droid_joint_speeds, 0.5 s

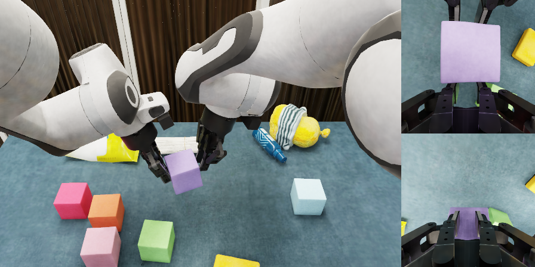R joints 12 17 8 -117 23 131 31, 532 3 173, -12 30 -95, -95 -32 2, 24. L joints -7 8 -4 -131 -29 136 36, 502 96 163, -6 -34 -94, -94 -31 17, 24. Camera -9 -11 733, 75 2 -66, 1 -100 -2

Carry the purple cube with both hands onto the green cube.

[0.15, -0.21, 0.15, -0.37, 0.15, 0.25, 0.12, 0.72, 0.05, -0.39, 0.08, -0.50, -0.07, 0.04, 0.21, 0.72]
